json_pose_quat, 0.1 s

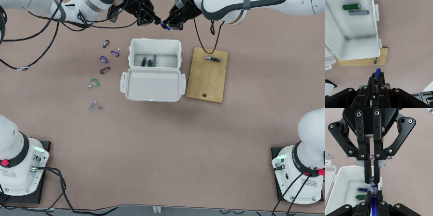R 506 -5 213, -1 71 -71, 100 1 -1, 13. L 503 28 238, 1 -70 -71, 99 -7 9, 11. Camera -271 -11 1123, 41 1 -91, 3 -100 1
{"right": {"position": [0.506, -0.005, 0.213], "rotation": [0.274, -0.652, -0.654, -0.269], "gripper": 0.013}, "left": {"position": [0.503, 0.028, 0.238], "rotation": [0.285, 0.689, 0.618, -0.249], "gripper": 0.011}}

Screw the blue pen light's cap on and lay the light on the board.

{"right": {"position": [0.504, -0.004, 0.215], "rotation": [0.275, -0.651, -0.654, -0.269], "gripper": 0.000}, "left": {"position": [0.503, 0.017, 0.228], "rotation": [0.284, 0.691, 0.616, -0.251], "gripper": 0.000}}
